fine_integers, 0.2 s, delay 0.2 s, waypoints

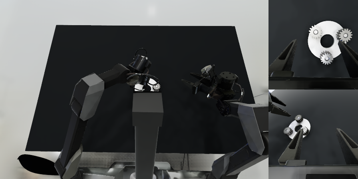R 400 -201 169, 66 66 -37, 63 -75 -21, 63. L 427 25 110, 46 -18 -87, -36 -93 0, 79. Camera 19 33 923, 39 2 -92, 2 -100 -2
40010,-20140,16876,-21403,-6097,-13188,6301,42738,2510,10968,28978,-5322,7661,7895

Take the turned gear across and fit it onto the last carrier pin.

done
